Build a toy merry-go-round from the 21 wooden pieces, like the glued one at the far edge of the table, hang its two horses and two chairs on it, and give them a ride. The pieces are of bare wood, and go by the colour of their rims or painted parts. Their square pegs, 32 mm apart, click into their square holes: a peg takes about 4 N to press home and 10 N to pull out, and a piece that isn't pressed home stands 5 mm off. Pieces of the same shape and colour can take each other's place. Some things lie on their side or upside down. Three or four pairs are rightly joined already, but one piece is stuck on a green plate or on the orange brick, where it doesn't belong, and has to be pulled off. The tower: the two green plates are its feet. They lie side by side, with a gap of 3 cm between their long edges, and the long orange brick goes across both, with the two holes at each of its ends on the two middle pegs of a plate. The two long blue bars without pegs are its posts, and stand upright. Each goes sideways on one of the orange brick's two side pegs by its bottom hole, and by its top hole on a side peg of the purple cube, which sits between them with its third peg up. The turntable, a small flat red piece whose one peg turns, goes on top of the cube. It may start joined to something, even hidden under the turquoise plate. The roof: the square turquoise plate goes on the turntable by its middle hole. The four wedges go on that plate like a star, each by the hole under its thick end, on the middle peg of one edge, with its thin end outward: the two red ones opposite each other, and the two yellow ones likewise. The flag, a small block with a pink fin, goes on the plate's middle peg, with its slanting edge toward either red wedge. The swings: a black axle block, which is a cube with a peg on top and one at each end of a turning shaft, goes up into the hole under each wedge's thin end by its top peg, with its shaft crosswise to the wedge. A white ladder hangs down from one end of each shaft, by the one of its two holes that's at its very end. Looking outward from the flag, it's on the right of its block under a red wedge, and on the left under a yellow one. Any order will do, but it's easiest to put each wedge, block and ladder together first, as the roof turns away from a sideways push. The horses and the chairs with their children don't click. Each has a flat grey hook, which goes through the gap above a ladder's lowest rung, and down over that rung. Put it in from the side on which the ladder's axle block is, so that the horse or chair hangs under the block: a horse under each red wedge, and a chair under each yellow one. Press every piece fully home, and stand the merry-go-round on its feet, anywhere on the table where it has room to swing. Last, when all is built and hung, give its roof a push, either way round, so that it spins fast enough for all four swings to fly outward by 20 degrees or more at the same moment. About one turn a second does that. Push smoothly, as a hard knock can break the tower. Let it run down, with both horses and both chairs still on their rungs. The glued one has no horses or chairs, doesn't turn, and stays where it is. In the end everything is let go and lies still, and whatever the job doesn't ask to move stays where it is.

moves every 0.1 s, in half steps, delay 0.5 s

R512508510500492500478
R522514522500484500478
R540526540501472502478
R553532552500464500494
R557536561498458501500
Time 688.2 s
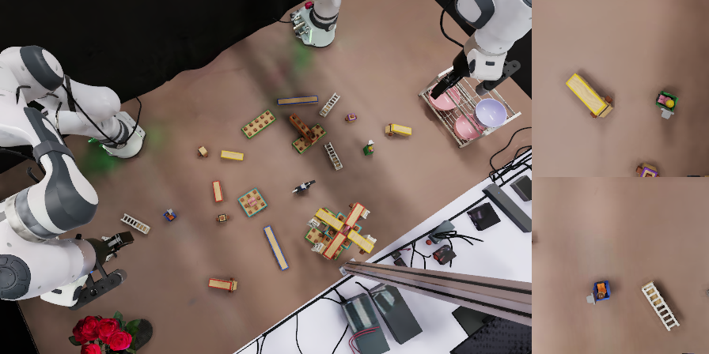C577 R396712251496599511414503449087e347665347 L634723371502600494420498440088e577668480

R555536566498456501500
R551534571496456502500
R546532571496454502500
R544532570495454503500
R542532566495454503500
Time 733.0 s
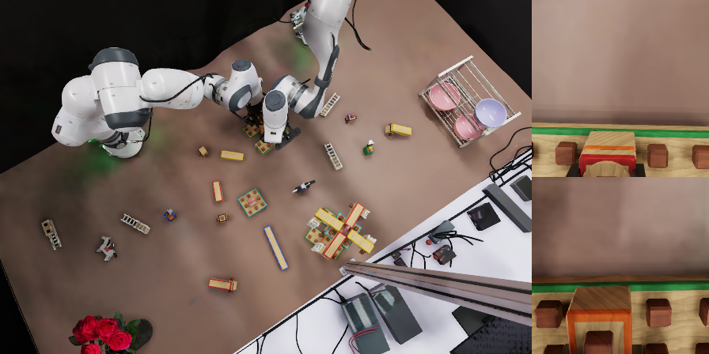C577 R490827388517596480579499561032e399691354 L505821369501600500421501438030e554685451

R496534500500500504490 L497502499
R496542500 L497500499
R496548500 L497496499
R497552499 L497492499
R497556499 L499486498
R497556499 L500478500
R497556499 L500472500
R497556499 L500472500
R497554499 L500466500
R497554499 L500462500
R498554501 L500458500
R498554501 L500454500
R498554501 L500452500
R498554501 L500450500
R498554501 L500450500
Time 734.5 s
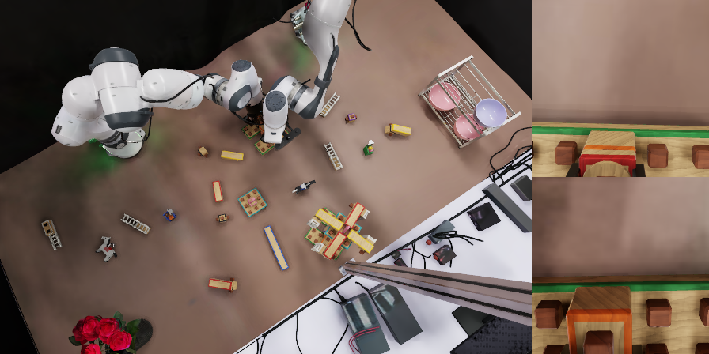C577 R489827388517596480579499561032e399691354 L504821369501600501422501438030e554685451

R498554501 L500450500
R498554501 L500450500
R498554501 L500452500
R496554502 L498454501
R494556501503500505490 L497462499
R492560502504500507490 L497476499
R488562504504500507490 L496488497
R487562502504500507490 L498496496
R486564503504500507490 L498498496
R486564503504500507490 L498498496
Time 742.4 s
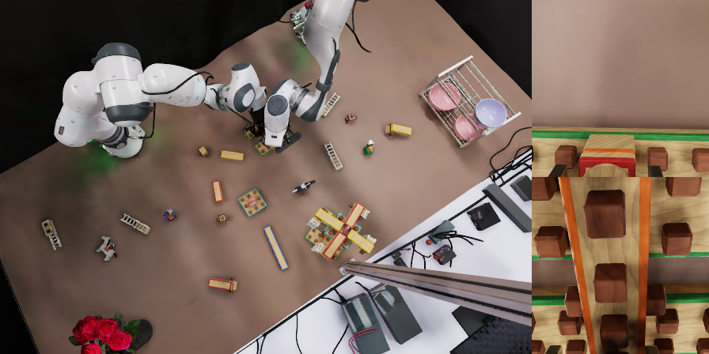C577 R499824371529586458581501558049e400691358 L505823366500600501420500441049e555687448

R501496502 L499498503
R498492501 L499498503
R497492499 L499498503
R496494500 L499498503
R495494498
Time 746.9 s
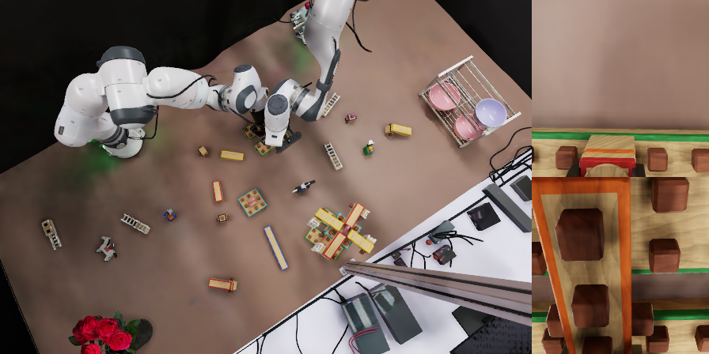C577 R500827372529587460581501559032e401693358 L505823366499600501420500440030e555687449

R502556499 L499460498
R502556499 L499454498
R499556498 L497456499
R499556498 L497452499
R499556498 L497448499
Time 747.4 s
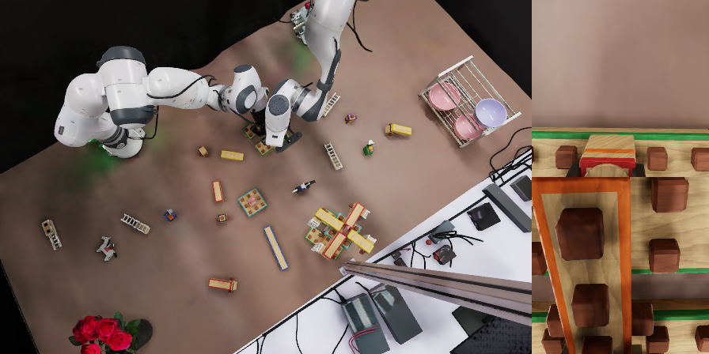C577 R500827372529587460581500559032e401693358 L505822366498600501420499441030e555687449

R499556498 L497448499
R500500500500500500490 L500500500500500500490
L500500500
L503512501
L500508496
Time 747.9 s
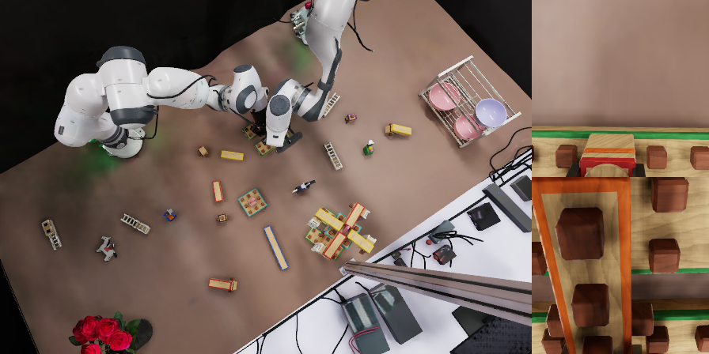C577 R501827372529587460581500559032e401693358 L505822366498600501420499441030e556687449

L499504494
L499504494
L499504494
L499504494
L499504494
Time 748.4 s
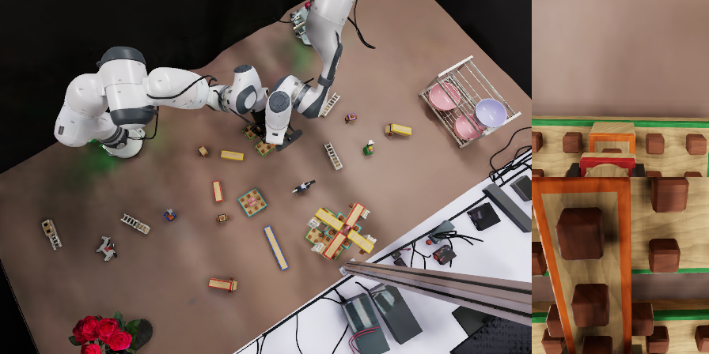C577 R501827372529587460581500559032e401693357 L505818367498600501420499441030e556684451

L498504492
L498486492
L499466494
L509452500499502498490
L520444508499504498490
L537444520498506496490
L547446528498506496490
L565450541498508496490
L576454549498508496490
L587456557497510495490
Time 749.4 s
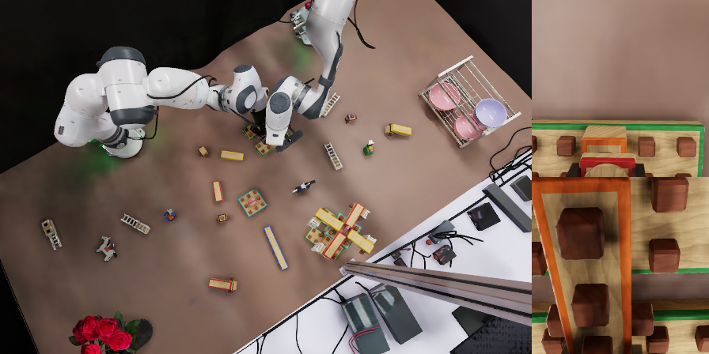C577 R501827372529587460581500559032e401693357 L504816365497600501420498441030e556684451

L592456559497510495490
L592456559496510496490
L592456559494510496490
L593462556493510495490
L593466556493510495490
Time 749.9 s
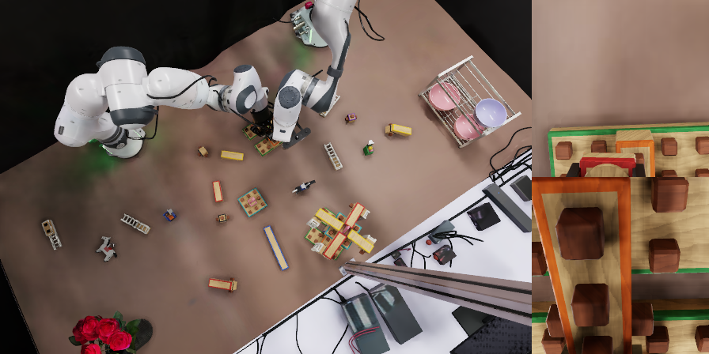C577 R501827372529587460581500559032e401693357 L513809367497600501417498445030e558679457

L593472556493510495490
L593478556492510497490
L595484555491510496490
L598488554491510496490
L598494554493510495490
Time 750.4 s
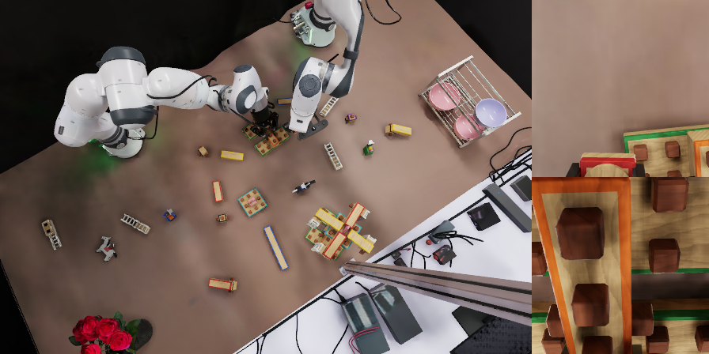C577 R500827372529587460581500559032e401693357 L529803374498600501413498451030e561672468

L598496554493510495490
L597500552493510495490
L597502550493508495490
L597504550493508495490
L594506549493510495490
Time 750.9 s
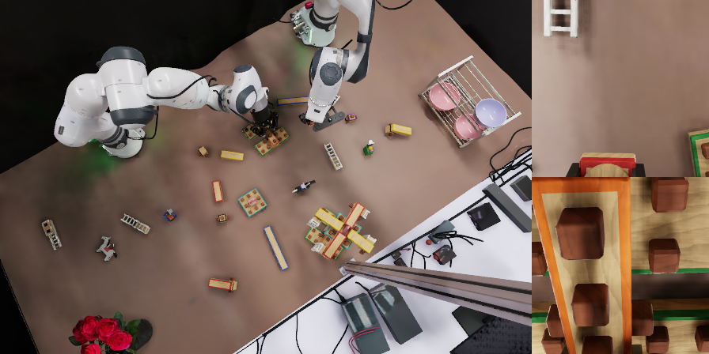C577 R500827372529587460581500559032e401693357 L543801380498600499410498457030e562668477

L594508549491510496490
L592510550491510496490
L592512550493510495490
L587512548493508495490
L563506538493506495490
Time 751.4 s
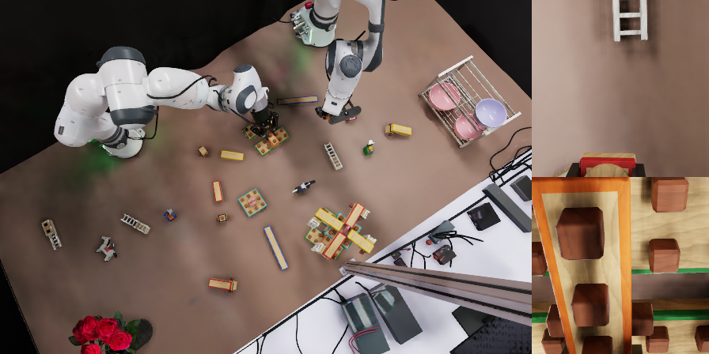C577 R500827372529587460581500559032e401693357 L562804388498600498407498464030e563666483

L553504534493506495490
L547504530494506496490
L544502530496504496490
L538500526496502496490
L534500523496502496490
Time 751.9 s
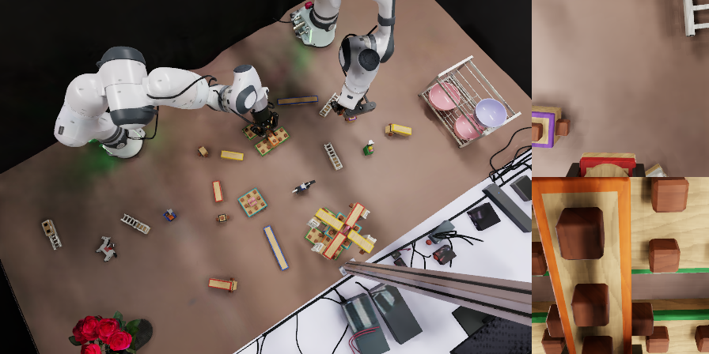C577 R500827372529587460581500559032e401693357 L577808394499600496404498470030e565666485

L528500520496504496490
L528500520496504496490
L525500519
L521500516
L521500516
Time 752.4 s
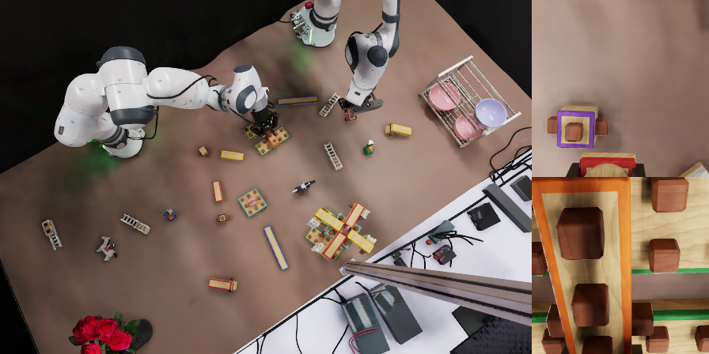C577 R500827372529587460581500559032e401693357 L586811398499600495403498474030e566666485

L521502516
L521502514496502497490
L515500513
L512500510
L506500508
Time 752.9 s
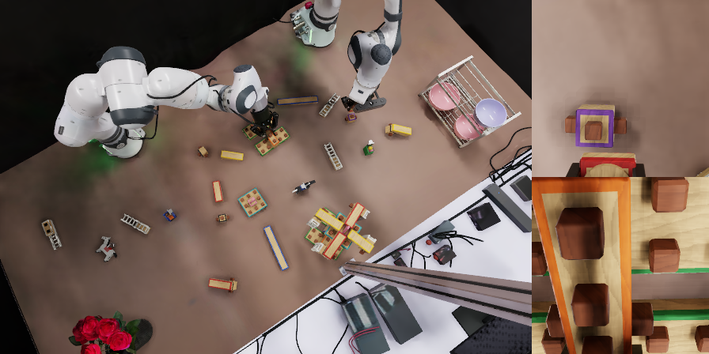C577 R500827373529587460581500559032e401693357 L589811400500600495403498476030e567666485

L506500508
L506500508
L504498509
L504498507
L500494504
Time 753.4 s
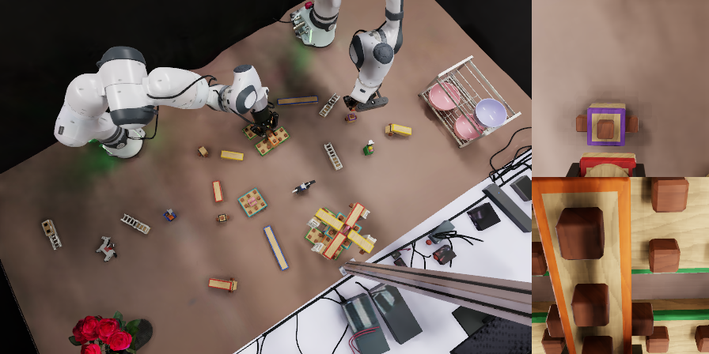C577 R500827373529587460581500559032e401693357 L592812401500600495403499477030e568666485

L499494503
L498492501
L498492501
L498494501
L496496502
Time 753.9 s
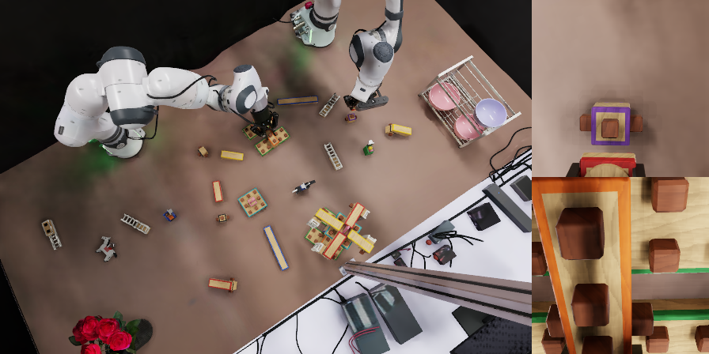C577 R500827373529587460581500559032e401693357 L592813402500600493403499477030e568666486

hold
L496502502
hold
hold
hold
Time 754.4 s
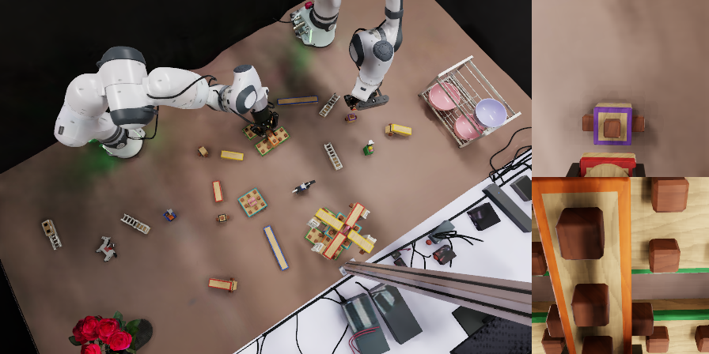C577 R500827373529587460581500559032e401693357 L593812402501600493403499476030e567665486

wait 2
L502508490
L504514482503500501490
L508526471505500502490
L510536462505500502490
L511536463505500502490
L511544468505500502490
L509546473507498501490
L509540478
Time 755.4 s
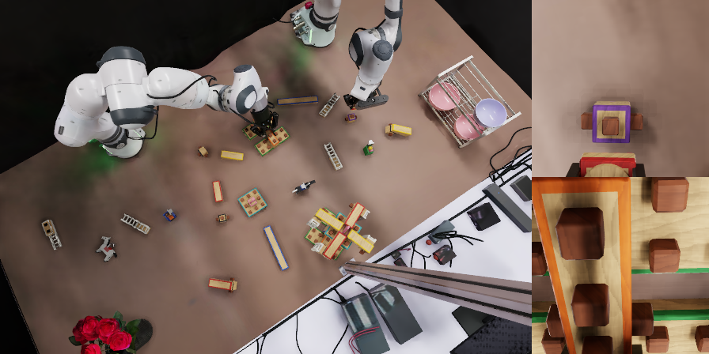C577 R500827373529587460581500559032e401693358 L592812402501600493403499477030e567665486

L507538479
L506536481
L507530483
L507528483
L506528481
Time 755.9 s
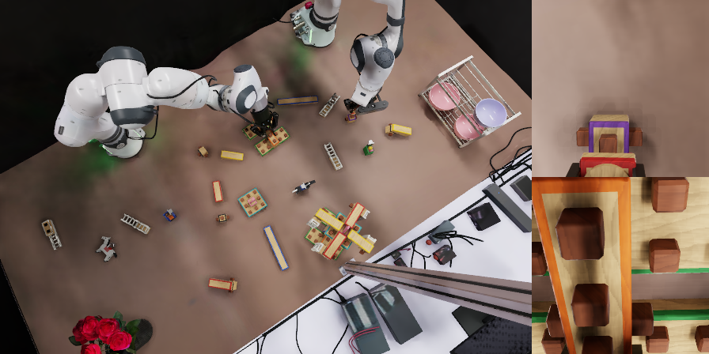C577 R500827373529587460581500559032e401693358 L593816399499600495403498478030e571667481

L506528481
L506528481
L506526481
L506524481
L506520481
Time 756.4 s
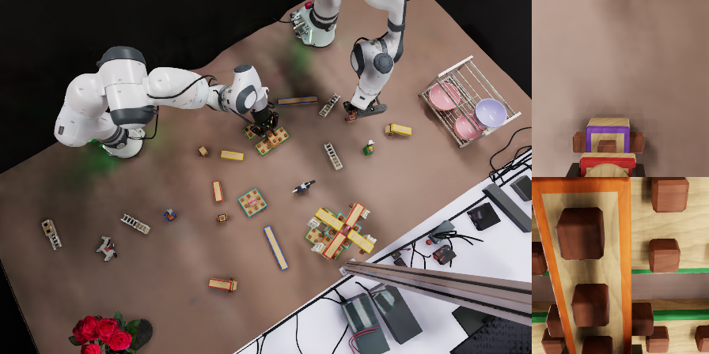C577 R500827373529587460581500559032e401693358 L593819399499600497403498478030e573669477

L506518481
L506516481
L506516481
L505516484
L504512489
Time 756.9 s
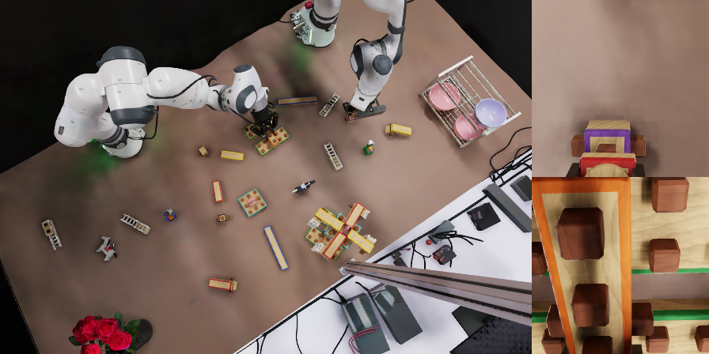C577 R500827373529587460581500559032e401693358 L593821399499600497403498477030e574669476

L502508495
hold
hold
L499498503
L497498504
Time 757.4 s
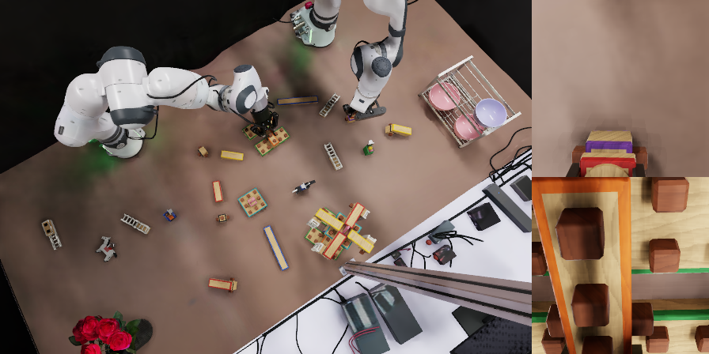C577 R500827372529587460581500559032e401693358 L594822397500600496403499477030e575670474

L497498504
L497498504
L499498503
L499498503
L499498503
L499498503
L500498504
L500498504
L500498504
L500498504
L500498504
L499498503
L500498504
L500498504
L500498504
L499498503
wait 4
